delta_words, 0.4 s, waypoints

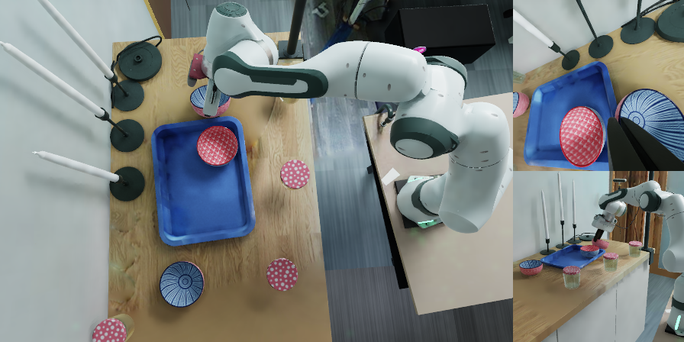R -144 933 363, -27 89 -36, 4 39 92, 7. Camera 1020, 0 98 19, 100 0 0

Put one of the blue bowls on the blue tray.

R left 3 up 53 near 4 tipaway 1 close 7
